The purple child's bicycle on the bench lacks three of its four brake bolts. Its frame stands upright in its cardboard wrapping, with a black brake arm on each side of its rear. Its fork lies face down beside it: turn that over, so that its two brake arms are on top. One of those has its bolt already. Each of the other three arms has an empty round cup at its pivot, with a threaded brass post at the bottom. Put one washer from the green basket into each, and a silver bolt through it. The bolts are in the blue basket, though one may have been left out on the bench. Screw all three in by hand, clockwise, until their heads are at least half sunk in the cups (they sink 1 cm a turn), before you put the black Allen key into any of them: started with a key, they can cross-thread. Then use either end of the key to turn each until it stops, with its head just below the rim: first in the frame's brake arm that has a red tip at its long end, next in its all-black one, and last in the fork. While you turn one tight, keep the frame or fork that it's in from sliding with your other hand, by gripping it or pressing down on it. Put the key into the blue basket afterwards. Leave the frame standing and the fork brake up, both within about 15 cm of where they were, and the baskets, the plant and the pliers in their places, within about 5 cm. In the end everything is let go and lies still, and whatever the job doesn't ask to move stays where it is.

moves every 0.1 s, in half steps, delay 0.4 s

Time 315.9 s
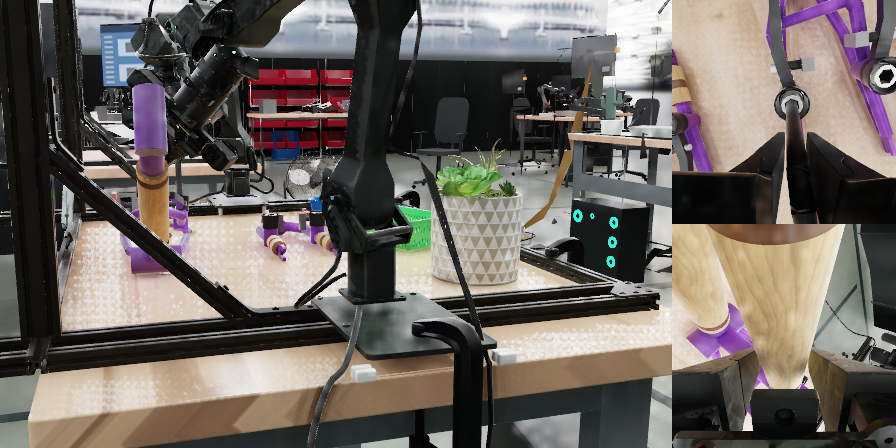C510 R430528510434573519429432515034 L428530568508594467405518527011

L502502498510608458490
L502502500510608458490
L500502498508608458490
L500502500506580469490
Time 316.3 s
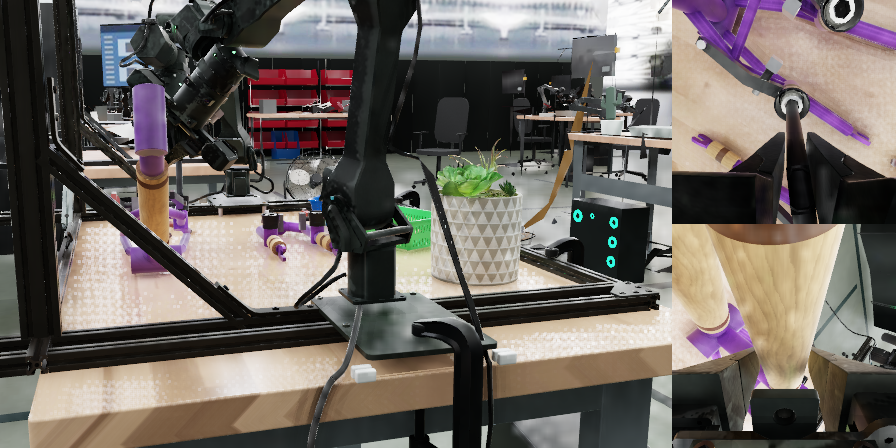C510 R430528510434573519429432515034 L428531568509594468449532580011

L500502500505550479490
L500500500500500500490
L500500500500500500490
hold
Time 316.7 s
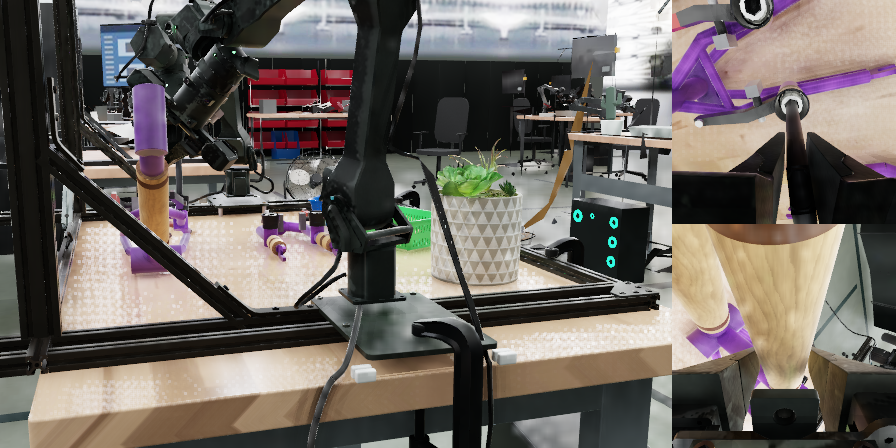C510 R430528510434573519429432515034 L427531569509594468525529592011

L502502500502506498490
hold
hold
R500500500500500500520
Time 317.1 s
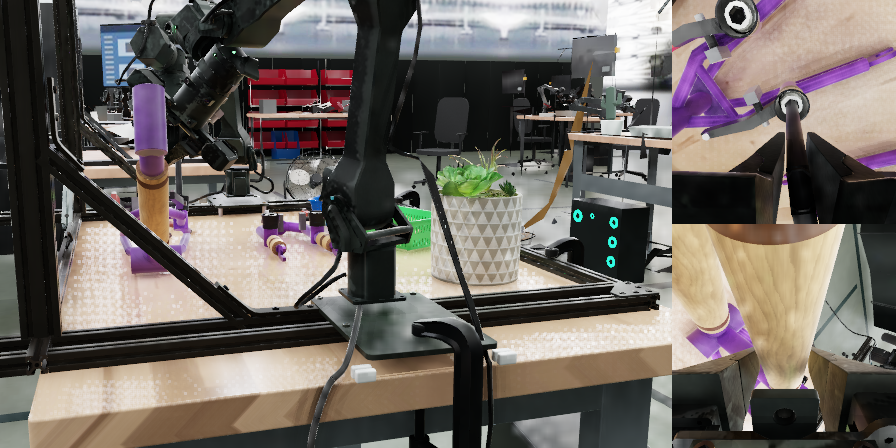C510 R430528510434573519429432515034 L427531569509594468535528590011

R500500500500500500520
R500500500500500500518
hold
hold
hold
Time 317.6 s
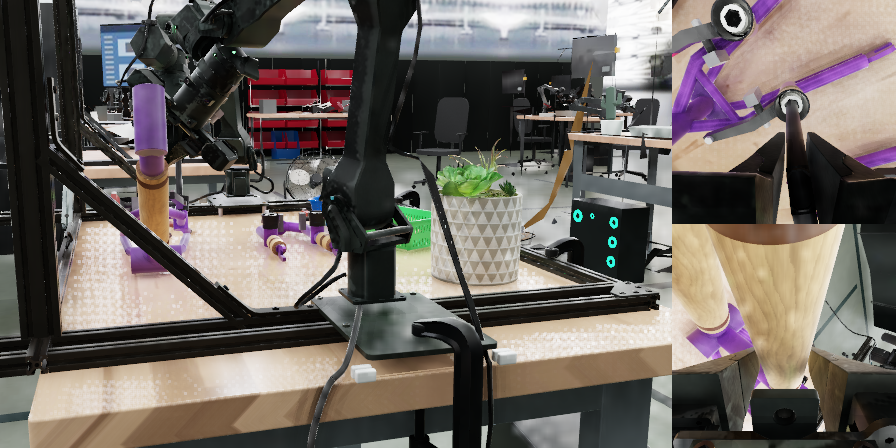C510 R430528510434573519429432515042 L427531569509594468537527589011

hold
L500498500499488504490
L500500500497478508490
R529470492 L497476510499484506490
R558440484 L495452519500494502490
R543424488 L496426513
